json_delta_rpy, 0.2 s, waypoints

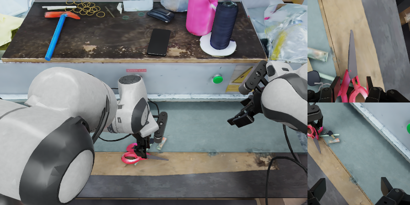R 430 -260 292, 28 36 -89, 78 -62 0, 88. L 401 40 63, -23 -11 -97, -95 24 20, 47. Camera -2 7 933, 59 0 -80, 0 -100 0

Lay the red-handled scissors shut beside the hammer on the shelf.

{"right": {"position": {"x": 0.0, "y": 0.6, "z": 0.3}, "rotation": {"roll": -0.1, "pitch": 0.3, "yaw": -0.6}}, "left": {"position": {"x": 2.0, "y": -6.0, "z": -20.0}, "rotation": {"roll": 0.2, "pitch": 1.2, "yaw": 0.2}, "grip": 0.52}}
